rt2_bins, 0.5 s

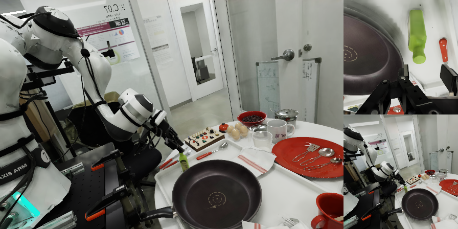R 457 160 141, 42 -19 -89, 44 90 1, 50. Camera 259 -473 548, 28 90 -34, 89 -38 -27

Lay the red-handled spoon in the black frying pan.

0 175 134 130 141 168 155 160
